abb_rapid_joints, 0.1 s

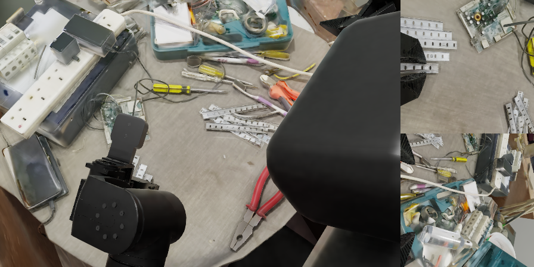R joints 34 -9 -60 -139 -5 43 73, 271 -451 181, 77 29 -57, 37 -93 3, 95. L joints -27 25 -56 -123 -33 86 -69, 362 19 28, 12 -37 -92, -95 -32 0, 15. Camera 114 161 821, 25 -35 -90, -81 -59 0
T_ROB_R: MoveAbsJ [34.0,-9.1,-60.0,-139.2,-5.2,42.7,73.0], vmax, fine, tool0;
T_ROB_R: g_MoveTo 94.6;
T_ROB_L: MoveAbsJ [-27.4,24.6,-55.8,-122.8,-33.0,86.2,-69.4], vmax, fine, tool0;
T_ROB_L: g_MoveTo 15.1;

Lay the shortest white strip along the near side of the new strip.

T_ROB_L: MoveAbsJ [-25.7,23.8,-54.8,-121.3,-36.4,84.0,-71.4], vmax, fine, tool0;
T_ROB_L: g_MoveTo 0.0;
